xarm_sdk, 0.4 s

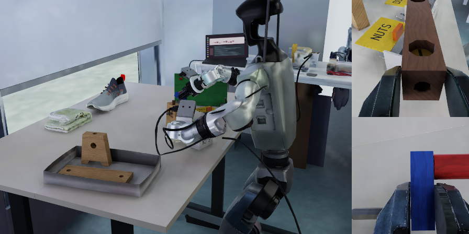R 381 -150 94, 79 -14 -60, -15 -99 3, 16. L 172 174 93, 15 -93 -32, -99 -16 1, 28. Camera -339 1240 549, 45 -83 -33, -88 -47 0
right.set_servo_cartesian([381.0, -150.0, 94.0, 177.5, -53.4, -6.7])
right.set_gripper_position(153)
left.set_servo_cartesian([171.5, 173.9, 93.4, 177.4, -71.0, -78.3])
left.set_gripper_position(273)

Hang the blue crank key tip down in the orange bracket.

right.set_servo_cartesian([358.2, -135.1, 128.6, 164.5, -66.2, 19.0])
right.set_gripper_position(0)
left.set_servo_cartesian([171.6, 174.1, 93.2, 177.4, -71.0, -78.3])
left.set_gripper_position(0)
